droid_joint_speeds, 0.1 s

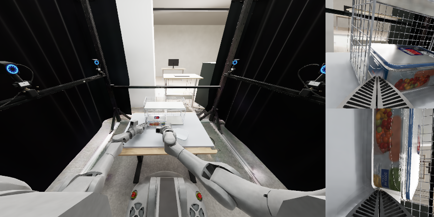R joints -46 2 -45 -66 -70 -41 20, 591 -6 29, 89 1 -45, 45 1 89, 0. L joints 54 12 -1 -58 -10 -1 -32, 602 194 39, 88 -42 -23, -41 -91 11, 0. Base. Camera -123 26 621, 87 1 -49, 1 -100 0

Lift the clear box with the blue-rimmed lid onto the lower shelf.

[-0.04, -0.16, 0.04, -0.18, 0.00, 0.01, 0.09, 1.00, -0.07, 0.05, -0.04, 0.12, -0.03, 0.00, -0.08, 1.00, 0.000, 0.000, 0.00]
